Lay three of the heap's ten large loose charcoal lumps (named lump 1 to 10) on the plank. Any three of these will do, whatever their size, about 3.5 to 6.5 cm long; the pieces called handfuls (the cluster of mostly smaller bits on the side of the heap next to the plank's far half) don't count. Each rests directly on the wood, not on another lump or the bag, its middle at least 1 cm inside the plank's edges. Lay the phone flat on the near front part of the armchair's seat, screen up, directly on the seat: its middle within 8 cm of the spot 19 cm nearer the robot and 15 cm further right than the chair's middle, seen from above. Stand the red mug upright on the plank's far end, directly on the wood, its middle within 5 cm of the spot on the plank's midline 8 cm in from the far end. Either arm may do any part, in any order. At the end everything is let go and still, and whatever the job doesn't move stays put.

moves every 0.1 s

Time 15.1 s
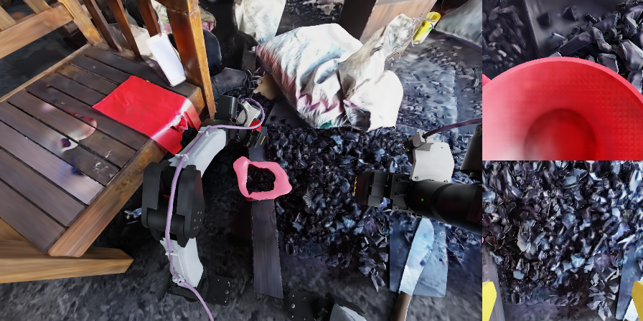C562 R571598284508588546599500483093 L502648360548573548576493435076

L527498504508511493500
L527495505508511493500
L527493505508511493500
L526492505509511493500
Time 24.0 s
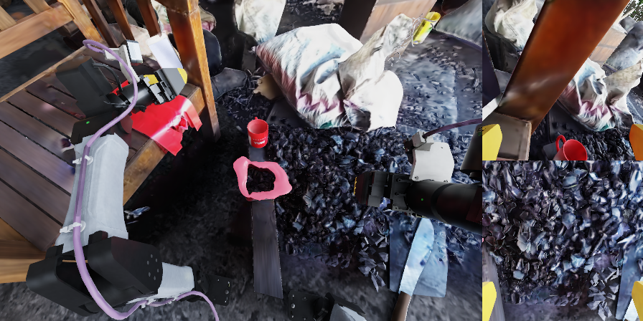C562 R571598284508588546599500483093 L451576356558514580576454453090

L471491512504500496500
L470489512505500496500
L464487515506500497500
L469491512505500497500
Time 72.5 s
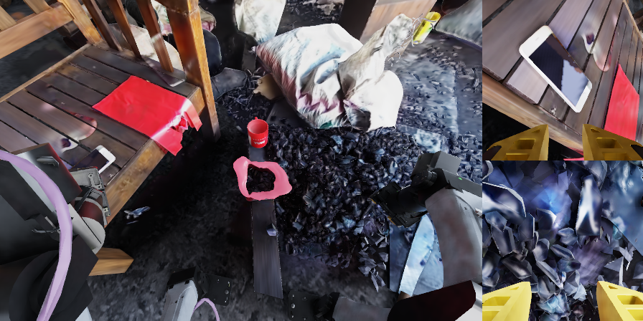C562 R600648285517598509547500411042 L421576281434553553502431572020

R521495503501511499500
R519494502501510499500
R520495502500510499500
R518496500500509499500
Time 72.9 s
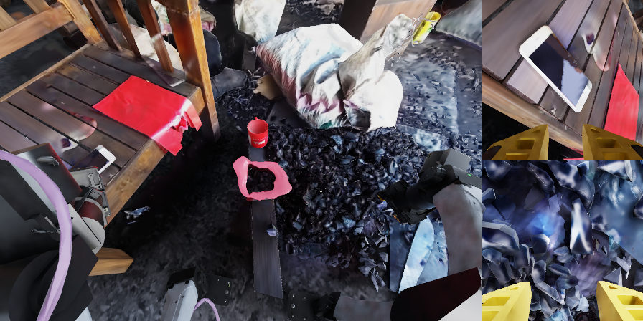C562 R604648287518598508539501408042 L421576281434553553502431572020

R515496499500508499500
R514496499499507499500
R515495500500507499500
R515495500499507499500
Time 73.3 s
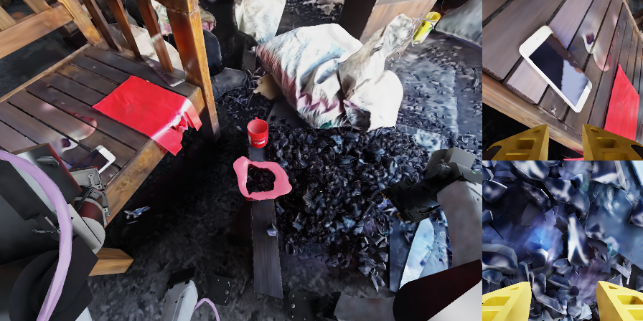C562 R607649287519598508533501406042 L421576281434553553502431572020

R512496498499506500500
R509496497499505500500
R506496496499503500500
R505496496
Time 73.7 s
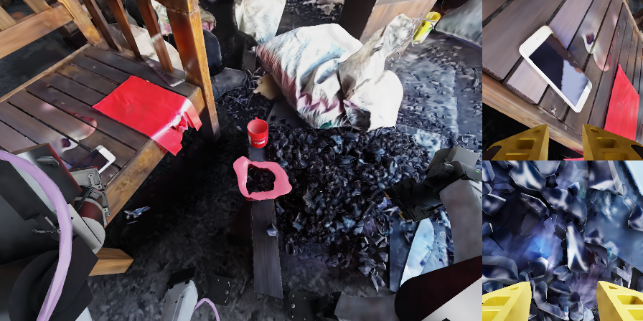C562 R609649288520598507531501405042 L421576281434553553502431572020

R505495497
R505496496
R504496496
R501499496
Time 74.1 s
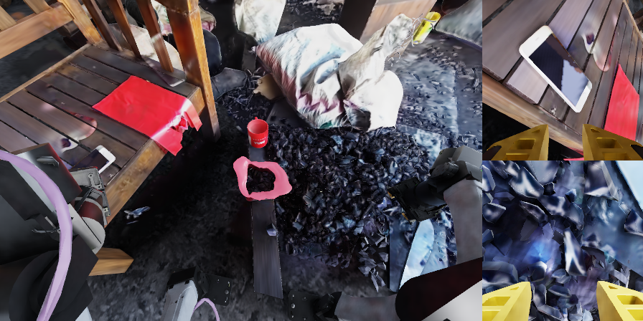C562 R611647288521598507529501404042 L421576281434553553502431572020

R499500497
hold
hold
hold
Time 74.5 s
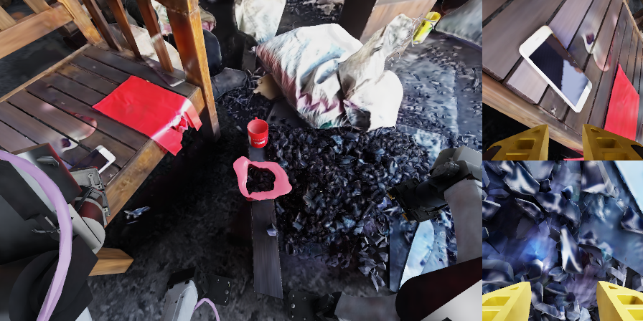C562 R610648287520598506529500404042 L421576281434553553502431572020

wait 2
R503511500501497500500
R504521499501494500500
R504523498500493500500
R502527498500492501500
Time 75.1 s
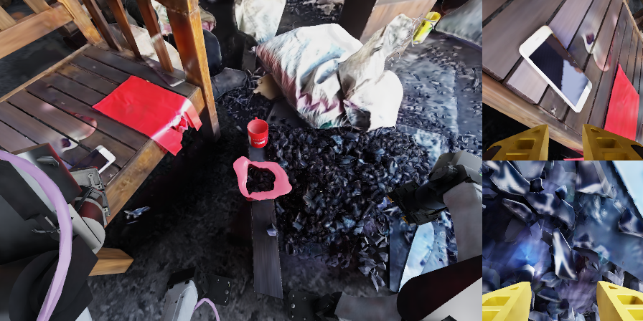C562 R611651285520598505530499405042 L421576281434553553502431572020

R502525502501492500500
R502524503502492500500
R501521503503492500500
R500518504503493500500
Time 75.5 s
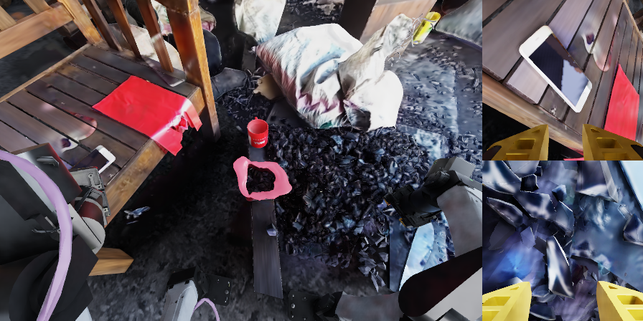C562 R612656285520598505534498406042 L421576281434553553502431572020

R499516504503495501500
R498516505503495501500
R497518504502496501500
R496519503502496502500
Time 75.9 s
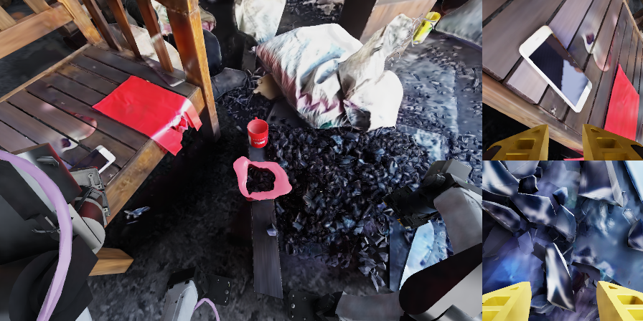C562 R613659285520598505535498406042 L421576281434553553502431572020

R497516503502496502500
R497512503503496501500
R496509503503496501500
R496508502503496502500
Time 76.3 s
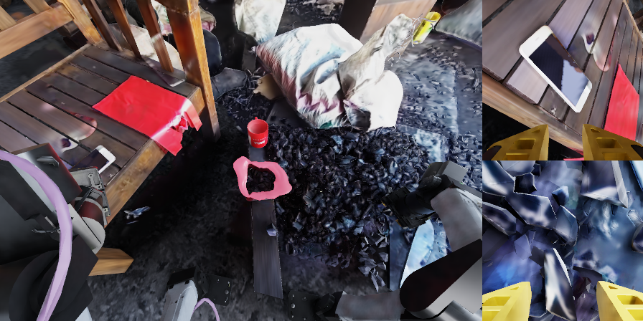C562 R613661285520598505535498406042 L421576281434553553502431572020

R496507503503496502500
R496507503502497502500
R496505502502497501500
R497503502
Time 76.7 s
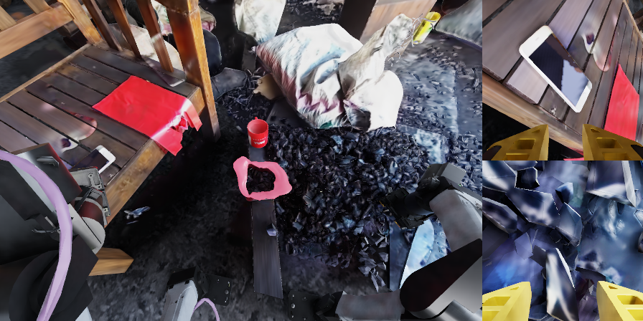C562 R612662285519598507537500407042 L421576281434553553502431572020

R498502502
R499499502
R500498501
hold
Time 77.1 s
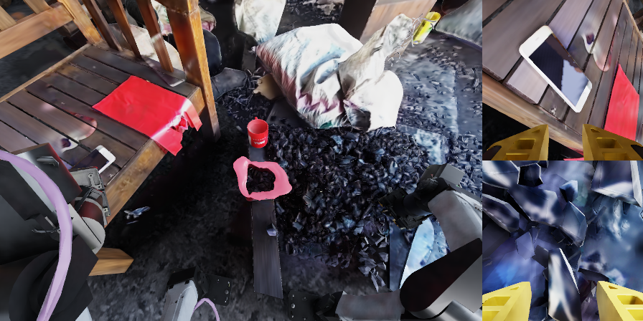C562 R612663286518598508538500408042 L421576281434553553502431572020

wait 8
R500499500500500500495
R500499500500500500495
R500499500500500500492
R500499500500500500492
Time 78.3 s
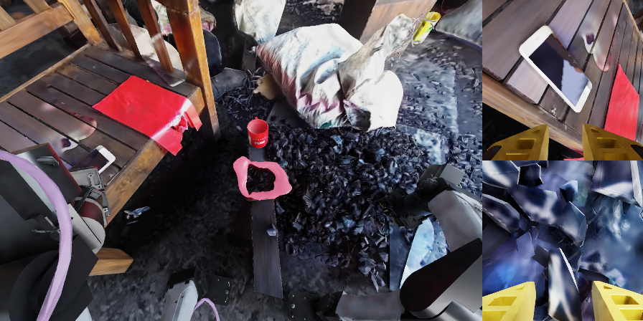C562 R612663286518598508538500408034 L421576281434553553502431572020

R500499500500500500492
R500499500500500500492
R500499500500500500492
R500499500500500500492
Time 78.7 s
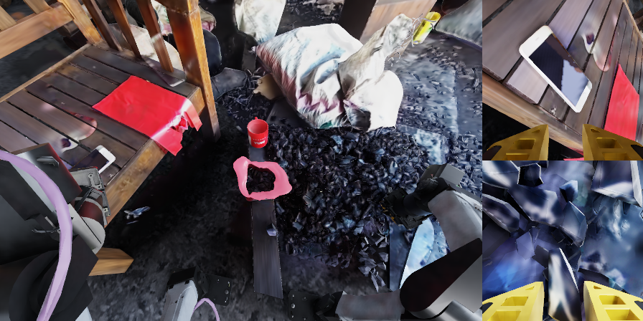C562 R612663286518598508538500408023 L421576281434553553502431572020

R500499500500500500492
R500499500500500500492
R500499500500500500492
R500499500500500500495
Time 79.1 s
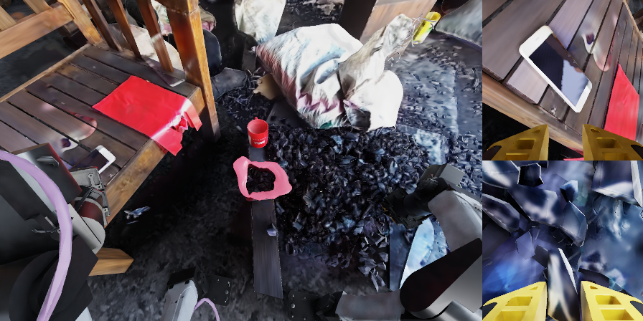C562 R612663286518598508538501408020 L421576281434553553502431572020

R500499500500500500495
R500499500500500500506
hold
hold
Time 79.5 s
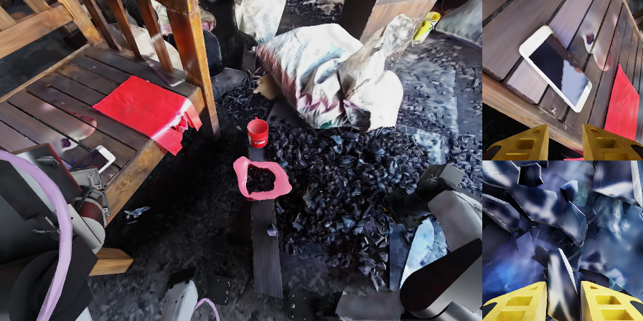C562 R612663286519598508538501408020 L421576281434553553502431572020

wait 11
R500491500
R500483500
R501473501
R501467501
R494467498499498500500
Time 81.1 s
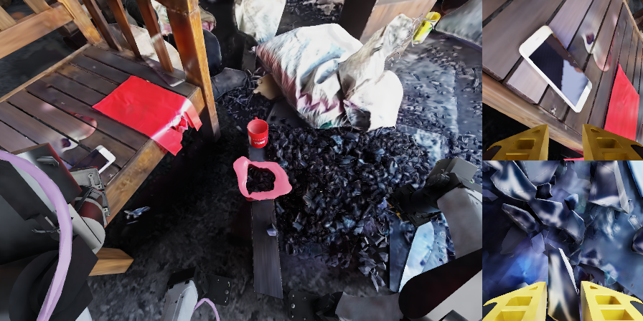C562 R613654287521597511538502408020 L421576281434553553502431572020

R487470493498496501500
R473476488497491502500
R464479486497487502500
R465486489497487502500
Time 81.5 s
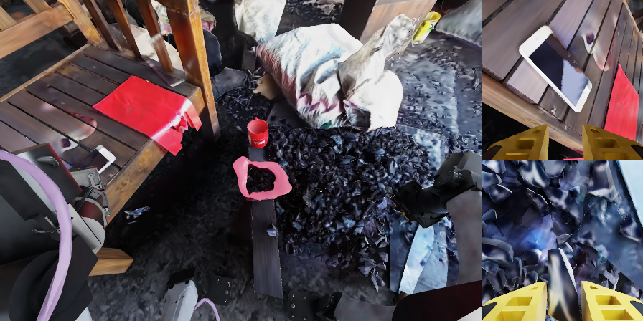C562 R608644285522597514545503411020 L421576281434553553502431572020

R460495485496485503500
R458501482495484504500
R455503482494482504500
R454501483495481504500
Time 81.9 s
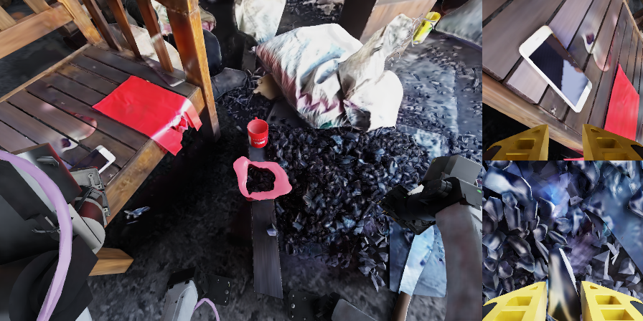C562 R596640281519597516558502419020 L421576281434553553502431572020

R453501483496480503500
R456504483496482503500
R455506482495481503500
R455507482495481503500
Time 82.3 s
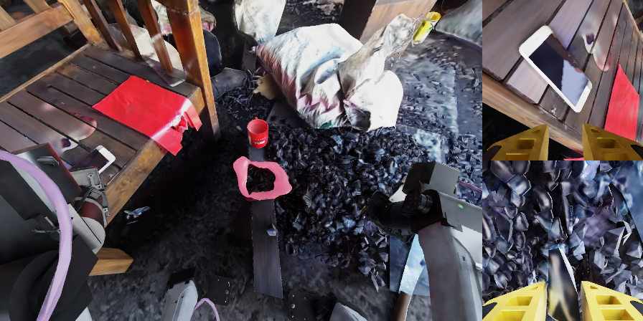C562 R582638278517597520573501432020 L421576281434553553502431572020

R459508483495482503500
R458509482495482502500
R457510482495482502500
R460511483495483502500
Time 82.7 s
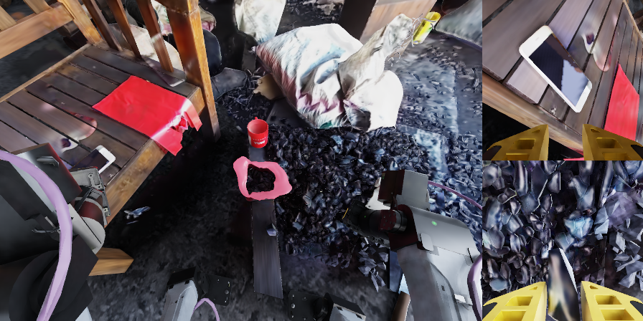C562 R569637274513597523585501448020 L421576281434553553502431572020

R460510482495483502500
R460510481494483502500
R462510482494484501500
R462510482494485501500
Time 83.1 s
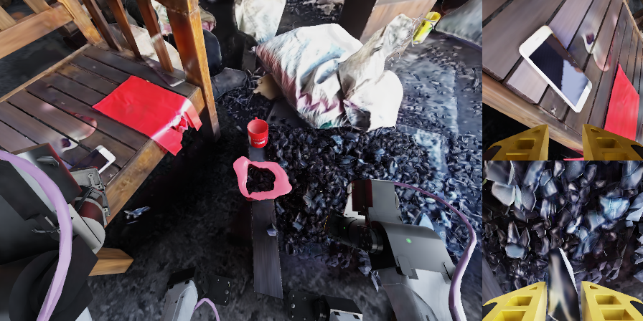C562 R556637271507597524594501467020 L421576281434553553502431572020

R461510480494485501500
R465510481495488500500
R465510481495488500500
R465510481495489499500
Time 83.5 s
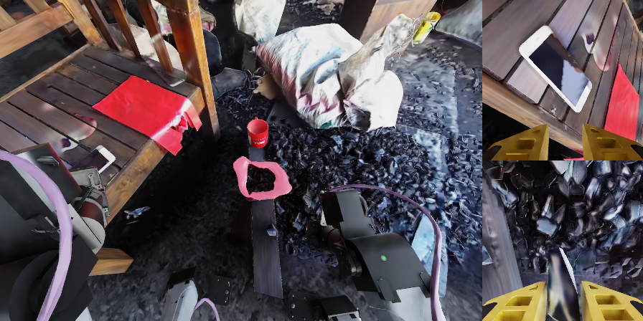C562 R542637267500597525599503488020 L421576281434553553502431572020

R469510482495490498500
R470511483495490497500
R470512483496490496500
R472512485496491496500
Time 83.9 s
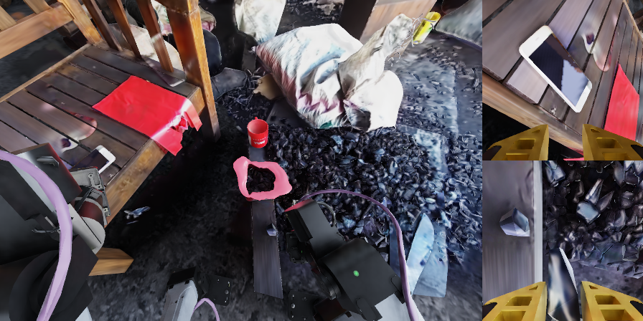C562 R528637262494597524600504507020 L421576281434553553502431572020

R472518486496492496500
R472524487496493495500
R470528488497492495500
R470530493499494496500
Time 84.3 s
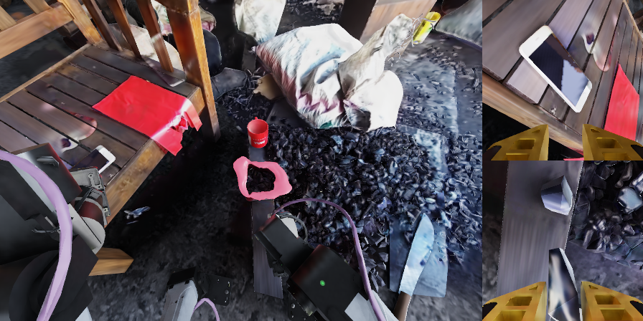C562 R518642255493598519597502523020 L421576281434553553502431572020

R474529498501497497500
R478528501502498498500
R481525502502499498500
R487519504
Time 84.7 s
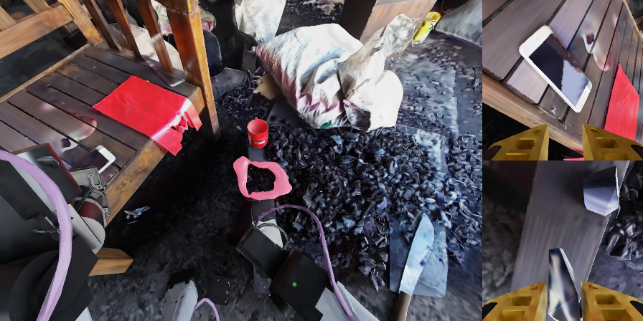C562 R511648253492598518596502530020 L421576281434553553502431572020

R493519505502502498500
R498520505502503498500
R500522504501503497500
R500520503501503497500
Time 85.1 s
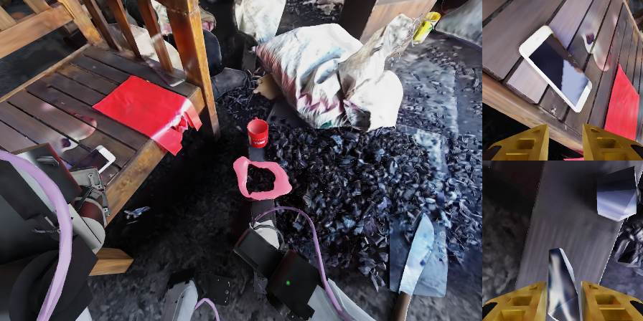C562 R509651254491598519596503529020 L421576281434553553502431572020

R499519504501502497500
R500519503501502497500
R501520503501502497500
R501518503501502497500
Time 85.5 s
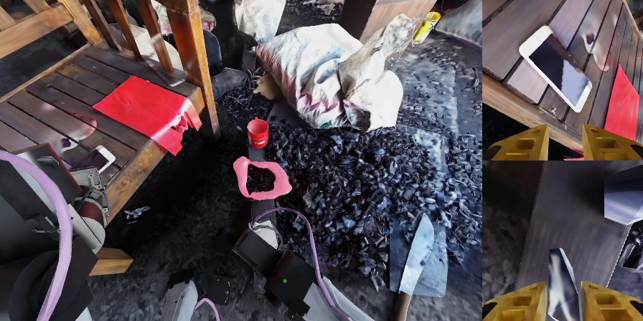C562 R509654254491598519595503530020 L421576281434553553502431572020

R501514503501502497500
R501512503501502497500
R502511502501502496500
R503511501500502496500
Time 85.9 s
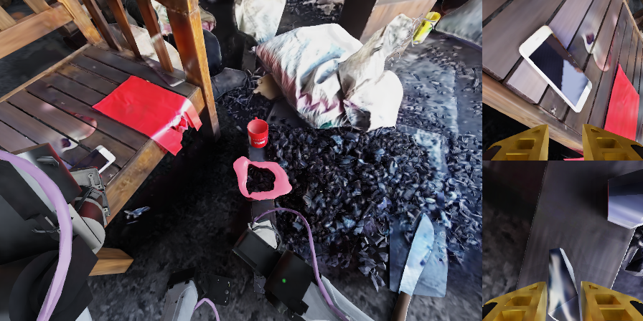C562 R508655254491598520595503530020 L421576281434553553502431572020

R504511501500502496500
R503509501500502497500
R502505501
R500502502
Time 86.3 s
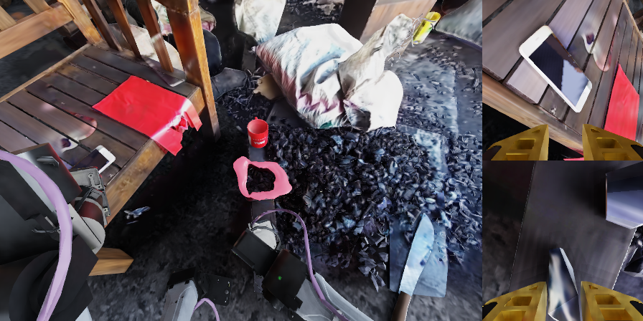C562 R509657254494598520596500528020 L421576281434553553502431572020

hold
hold
hold
hold
